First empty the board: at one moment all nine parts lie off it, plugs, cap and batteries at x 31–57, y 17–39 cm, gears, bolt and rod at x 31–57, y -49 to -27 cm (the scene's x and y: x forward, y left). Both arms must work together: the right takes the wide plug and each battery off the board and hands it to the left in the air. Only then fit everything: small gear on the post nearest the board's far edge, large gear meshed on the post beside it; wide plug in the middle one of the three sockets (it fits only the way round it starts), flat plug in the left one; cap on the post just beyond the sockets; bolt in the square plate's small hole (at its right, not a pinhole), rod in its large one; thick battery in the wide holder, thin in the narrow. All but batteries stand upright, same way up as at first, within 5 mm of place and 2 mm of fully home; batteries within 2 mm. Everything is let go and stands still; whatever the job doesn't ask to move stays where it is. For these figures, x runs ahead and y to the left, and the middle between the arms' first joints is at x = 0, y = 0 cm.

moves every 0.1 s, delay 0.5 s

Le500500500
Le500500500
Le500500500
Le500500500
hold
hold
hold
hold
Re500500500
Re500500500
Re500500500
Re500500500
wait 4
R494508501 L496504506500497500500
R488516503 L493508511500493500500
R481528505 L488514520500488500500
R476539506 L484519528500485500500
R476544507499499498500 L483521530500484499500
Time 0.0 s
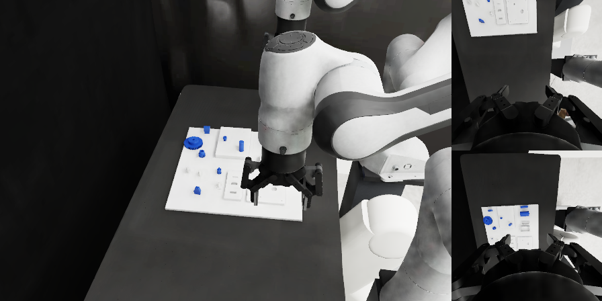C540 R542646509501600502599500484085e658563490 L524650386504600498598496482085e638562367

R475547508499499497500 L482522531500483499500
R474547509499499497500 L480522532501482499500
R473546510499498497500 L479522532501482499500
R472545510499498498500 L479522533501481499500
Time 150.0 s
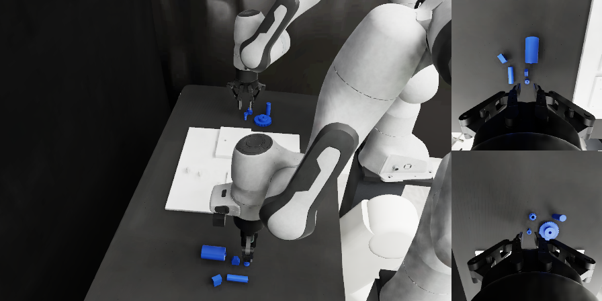C540 R518707557501600500599499487028e585564510 L511709402501600501513499599032e580558380

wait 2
R500505500
R500510500
R501514500
R500515499
R500514498
R499513498
R498511498
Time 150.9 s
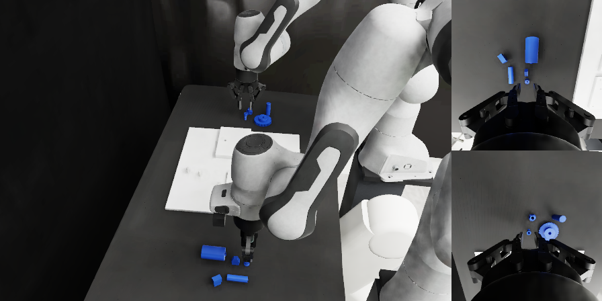C540 R518708557501600501599499487028e584565510 L511709402501600501513499599032e580558380

R498511498
R497509498
R497506498
R497504499
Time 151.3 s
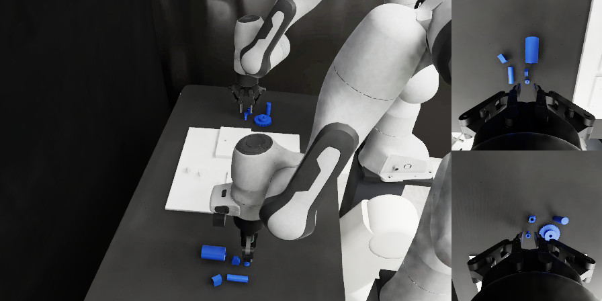C540 R519712557502600502599498487028e582566510 L511709402501600501513499599032e580558380

R497501500
R497500500
R497500500
R497500500
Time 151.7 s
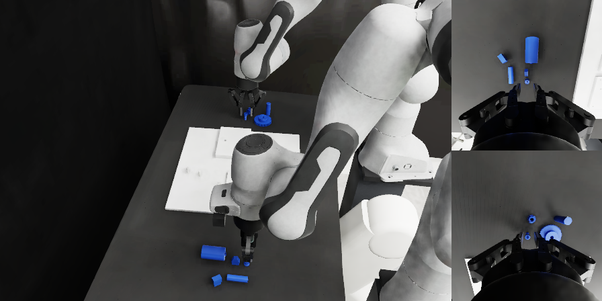C540 R519715557502600502599498487028e580567511 L511709402501600501513499599032e580558380

R497500500
R497500501
R498500501
hold
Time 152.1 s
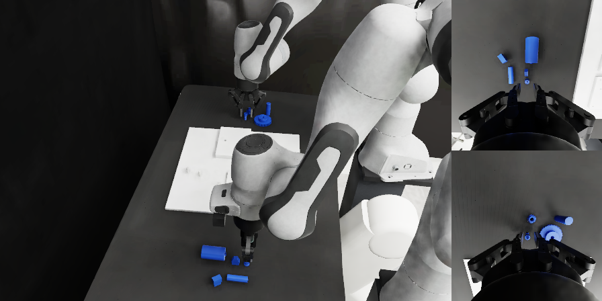C540 R519715557502600502599498487028e579568511 L511709402501600501513499599032e580558380

hold
hold
hold
R500500500500500500472
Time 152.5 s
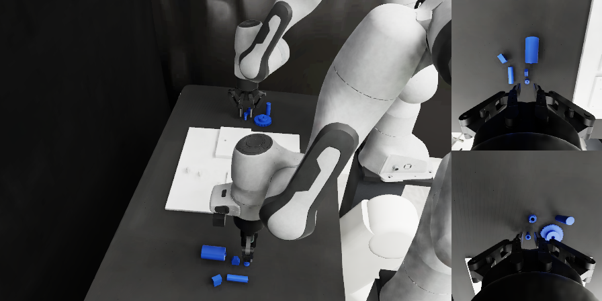C540 R518715557501600501599499487028e579568511 L511709402501600501513499599032e580558380

R500500500500500500472
R500500500500500500475
R500500500500500500484
R500500500500500500488
R500500500500500500488
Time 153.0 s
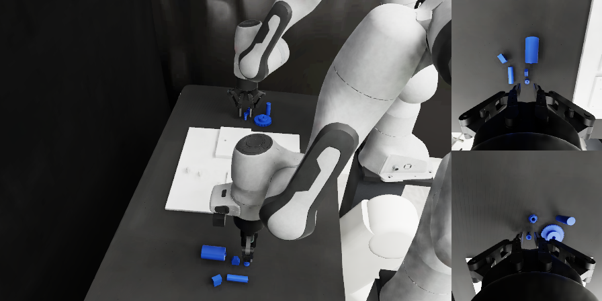C540 R518715557501600501599499487025e579568512 L511709402501600501513499599032e580558380

R500500500500500500488
hold
hold
hold
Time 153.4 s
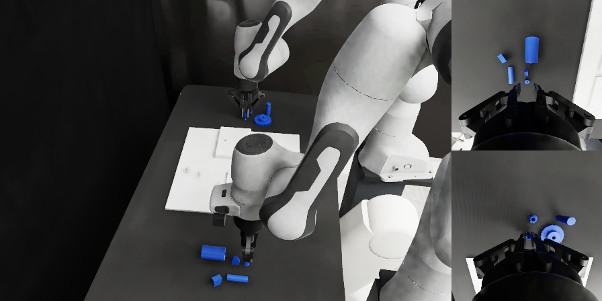C540 R518715557501600501599499487011e580567511 L511709402501600501513499599032e580558380

hold
R500489500
R500478500
R501458495
R504441490
R507444475
R510455460
R515471451
R520485446
R521493445
R521495446
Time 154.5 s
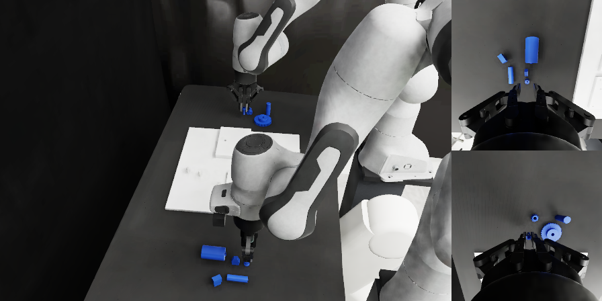C540 R515703555500600500599500488011e587563509 L511709402501600501513499599032e580558380

R519495447
R517494448
R516493449
R515493450
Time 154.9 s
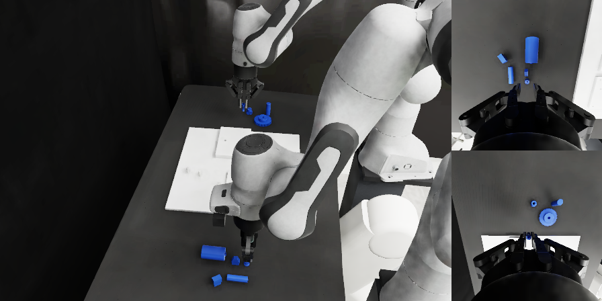C540 R517699541500600499599499488011e595559505 L511709402501600501513499599032e580558380

R515494450
R515494451
R515495451
R515495451
